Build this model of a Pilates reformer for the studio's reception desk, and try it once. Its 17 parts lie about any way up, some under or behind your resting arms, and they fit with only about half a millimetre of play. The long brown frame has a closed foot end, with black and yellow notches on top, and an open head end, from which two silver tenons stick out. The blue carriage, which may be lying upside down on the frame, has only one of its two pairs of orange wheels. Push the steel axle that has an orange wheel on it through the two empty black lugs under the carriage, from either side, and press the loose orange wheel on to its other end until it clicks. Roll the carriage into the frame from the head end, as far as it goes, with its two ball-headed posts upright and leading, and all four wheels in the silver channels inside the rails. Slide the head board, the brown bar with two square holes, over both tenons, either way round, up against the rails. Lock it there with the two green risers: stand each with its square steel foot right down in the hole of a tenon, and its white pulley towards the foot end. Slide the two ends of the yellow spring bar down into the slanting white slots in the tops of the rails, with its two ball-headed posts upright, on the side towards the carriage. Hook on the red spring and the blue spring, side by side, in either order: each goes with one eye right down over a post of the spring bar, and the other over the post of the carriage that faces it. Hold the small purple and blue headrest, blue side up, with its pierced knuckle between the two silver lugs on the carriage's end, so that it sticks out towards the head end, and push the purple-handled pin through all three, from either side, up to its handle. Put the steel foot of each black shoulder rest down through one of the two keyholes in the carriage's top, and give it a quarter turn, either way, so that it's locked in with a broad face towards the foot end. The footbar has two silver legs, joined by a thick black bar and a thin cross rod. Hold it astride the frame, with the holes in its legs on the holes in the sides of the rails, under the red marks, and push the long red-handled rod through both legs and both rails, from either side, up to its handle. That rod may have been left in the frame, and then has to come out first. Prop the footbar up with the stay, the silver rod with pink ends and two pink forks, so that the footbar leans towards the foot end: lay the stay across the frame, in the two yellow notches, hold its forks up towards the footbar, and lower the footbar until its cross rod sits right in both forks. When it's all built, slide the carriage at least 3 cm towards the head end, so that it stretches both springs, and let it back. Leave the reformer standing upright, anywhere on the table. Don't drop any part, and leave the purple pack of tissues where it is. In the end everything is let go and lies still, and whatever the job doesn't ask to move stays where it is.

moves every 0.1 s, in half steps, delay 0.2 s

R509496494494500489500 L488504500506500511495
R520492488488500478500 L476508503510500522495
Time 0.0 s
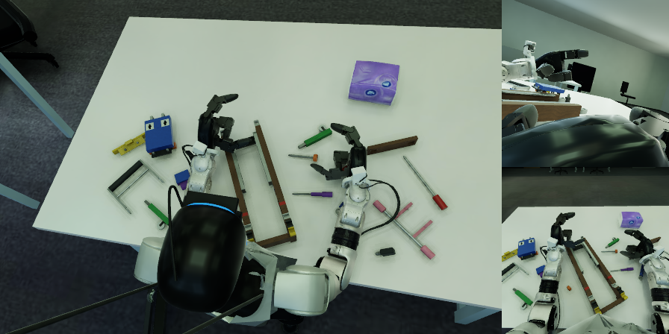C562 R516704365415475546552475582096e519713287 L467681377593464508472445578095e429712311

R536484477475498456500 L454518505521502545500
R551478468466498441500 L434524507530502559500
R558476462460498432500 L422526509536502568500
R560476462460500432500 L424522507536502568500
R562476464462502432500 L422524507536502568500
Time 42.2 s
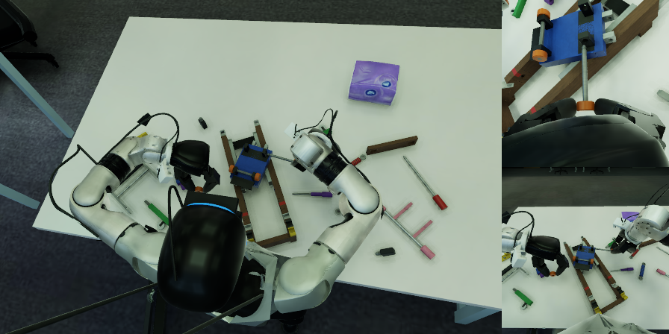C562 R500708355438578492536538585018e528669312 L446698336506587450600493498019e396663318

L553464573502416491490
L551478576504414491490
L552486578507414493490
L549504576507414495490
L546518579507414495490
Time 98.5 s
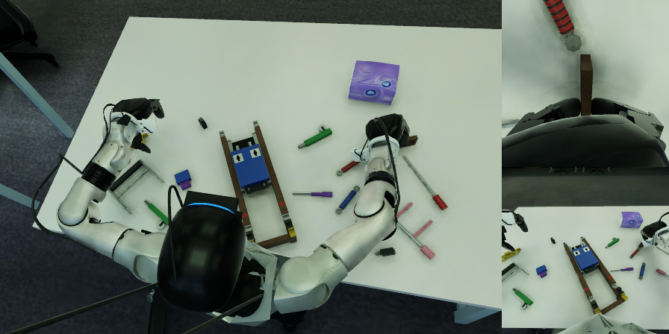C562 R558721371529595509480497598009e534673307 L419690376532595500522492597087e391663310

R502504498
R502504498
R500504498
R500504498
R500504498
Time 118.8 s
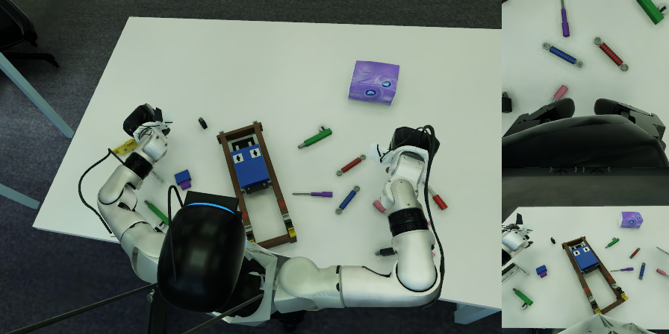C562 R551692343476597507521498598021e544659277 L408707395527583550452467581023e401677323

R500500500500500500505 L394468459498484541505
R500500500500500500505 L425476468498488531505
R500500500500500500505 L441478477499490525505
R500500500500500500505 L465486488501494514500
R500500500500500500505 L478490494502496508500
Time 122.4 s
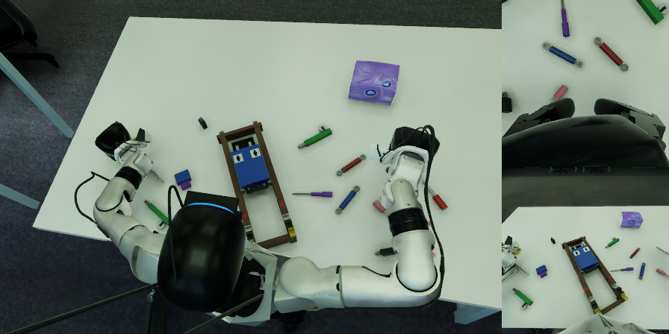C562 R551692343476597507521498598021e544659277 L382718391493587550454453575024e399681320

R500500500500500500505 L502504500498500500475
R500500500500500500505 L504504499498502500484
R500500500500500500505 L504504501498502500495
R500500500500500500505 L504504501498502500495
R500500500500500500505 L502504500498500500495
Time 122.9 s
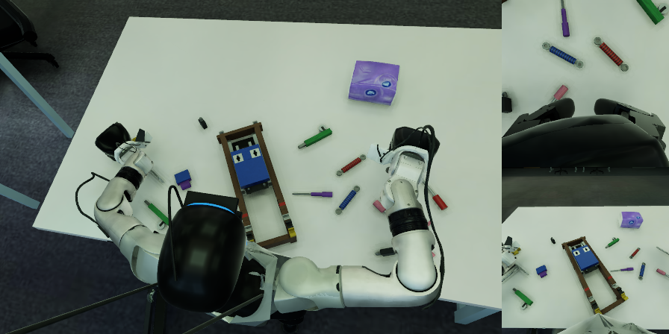C562 R551692343476597507521498598021e544659277 L382718391493587550454453575009e399682320

R500500500500500500505 L502504500
R500500500500500500505 L504504499
R500500500500500500505 L502504500
R500500500500500500505
R500500500500500500505
R500500500500500500505
R500500500500500500505
R500500500500500500505
R500500500500500500505 L504478497500502498495
R500500500500500500505 L506452497
R500500500500500500505 L533422479506530491495
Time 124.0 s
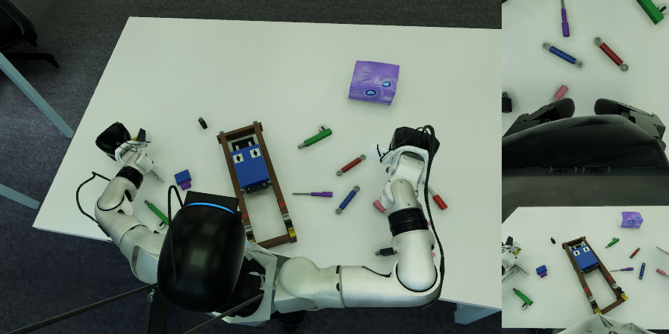C562 R551692343476597507521498598021e544659277 L382718391493587548454454576009e397679318

R500500500500500500505 L558402462515554483495
R500500500500500500505 L592412452517576474495
R500500500500500500505 L618414459521586470495
R500500500500500500505 L622432458519590470495
R500500500500500500505 L614430458519588472495
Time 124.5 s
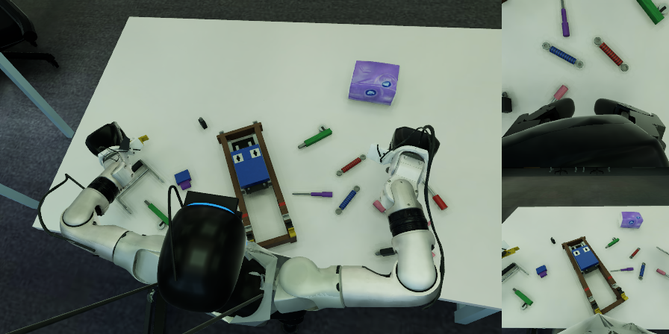C562 R551692343476597507521498598021e544659277 L393704379520586547478457588009e390666306

L610440456518588476495
L604452449514588479495
L594458447514588487495
L587462444514586489495
L581466446513584495495
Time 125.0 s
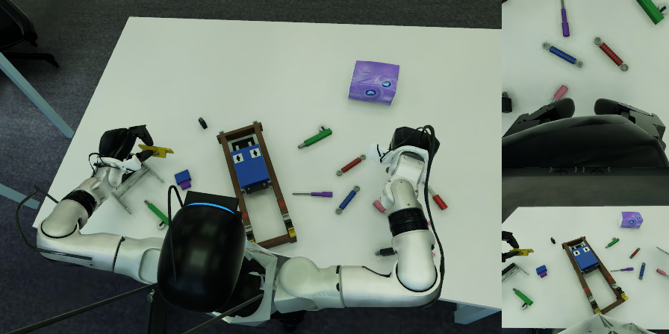C562 R551692343476597507521498598021e544659277 L414694366557576530522450584009e389655298

L583470445514584497495
L581472446516582501495
L584472447519582502495
L583476445519582504495
L580478448522582506495
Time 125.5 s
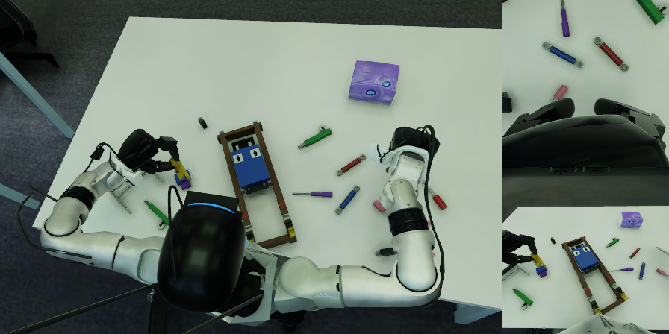C562 R551692343476597507521498598021e544659277 L433691350567574492566445551009e389659301

L579484446522582510495
L579486446522580510495
L577492446523578512495
L577494446523576514495e542540567
L579500444525576515495e554534571
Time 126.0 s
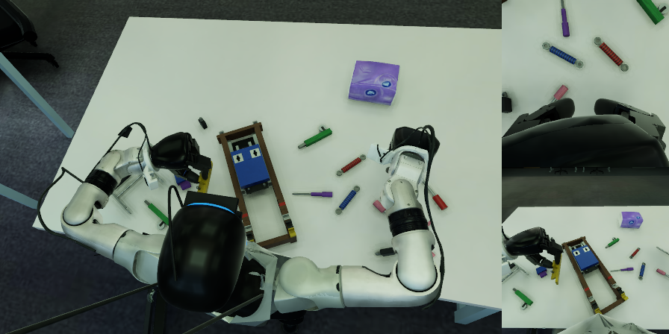C562 R551692343476597507521498598021e544659277 L450691334543583464586450487009e393669313

L579504444527574515495
L577506446529574515495
L575518445528574519495
L575528445528572519495
L573538447530568519495
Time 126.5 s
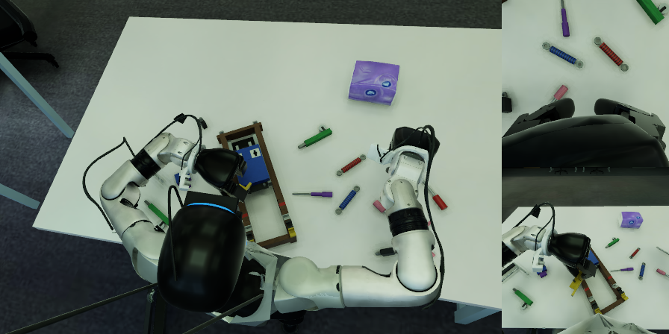C562 R551692343476597507521498598021e544659277 L464695322510593466569469435009e407675327

L565540455528558517495
L554536463525550514495
L538522476516534509495
L529512482509524506495
L515500493502510502495
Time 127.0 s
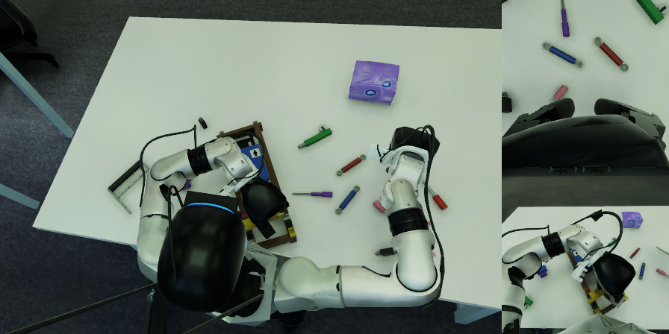C562 R551692343476597507521498598021e544659277 L477706311483598492529497404009e431676336

L507494495
L505488493495502495495
L505488493495502493495
L504486491493502493495
L504486491493500493495
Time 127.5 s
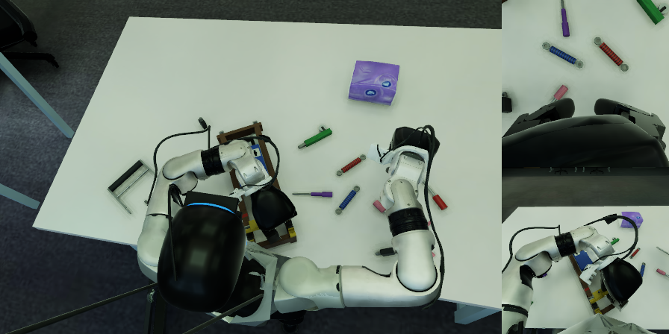C562 R551692343476597507521498598021e544659277 L477708312479598497525502403009e436676335

L505488493493500495495
L505490493495500497495
L503494495
L504496497
hold
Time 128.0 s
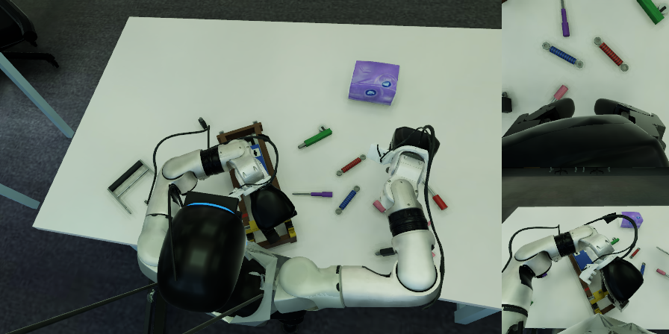C562 R551692343476597507521498598021e544659277 L478707311481598494525499403009e436676335

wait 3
L500498502496500501495
L501498506492498502495
L502500508
L498506511
L498508511
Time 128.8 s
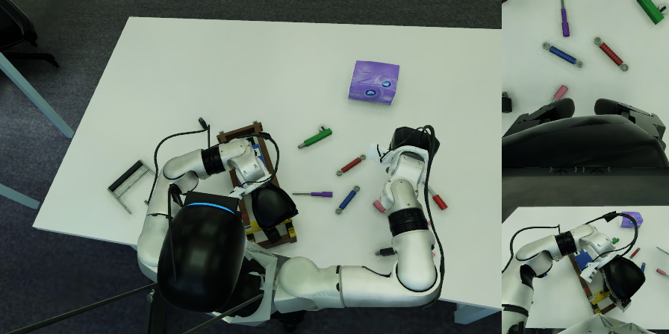C562 R551692343476597507521498598021e544659277 L479705311482598490525494403009e437676335

L498510511
L498512511
L496512511
L494514513507498503495
L494516513507498503495
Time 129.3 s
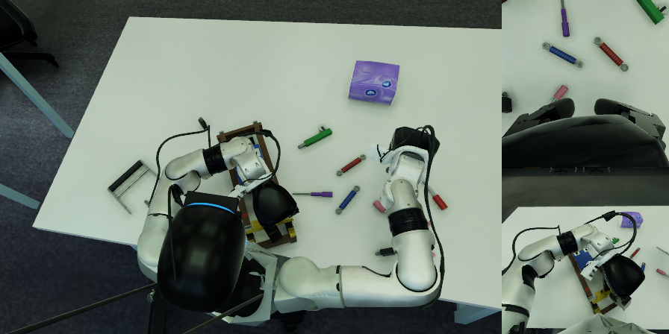C562 R551692343476597507521498598021e544659277 L479706311482598488525493403009e438677335

L494514511506500501495
L494512511506502499495
L494512511506504497495
L492512512507506495495
L492512512507504495495e492504500
